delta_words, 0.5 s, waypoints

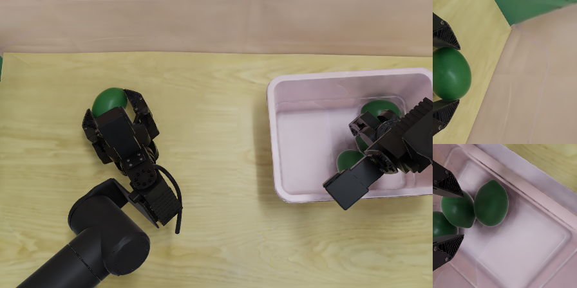R 264 891 205, 8 98 18, -66 -9 75, 54. L -196 929 283, -42 50 76, 87 -2 50, 71. Camera 971, 0 98 22, 100 0 0

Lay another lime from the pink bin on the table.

R right 18 tipnear 1 ccw 5 tipright 4 open 1 L left 17 down 10 near 2 tipnear 1 ccw 2 close 35
